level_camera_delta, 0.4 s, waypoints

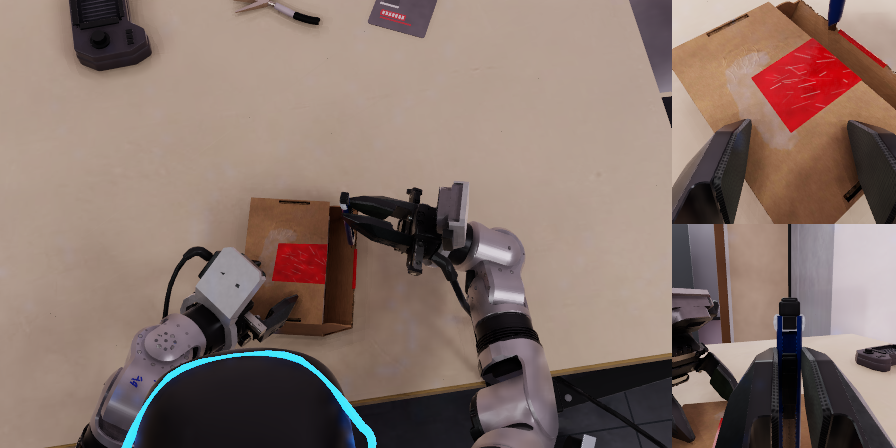R 25 674 301, -93 -33 16, 17 1 99, 13. L -65 750 245, 57 55 62, 74 -1 -67, 56. Camera 815, 1 92 39, 100 -1 0

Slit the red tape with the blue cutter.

R515501494494502472487 L498509495496500501501
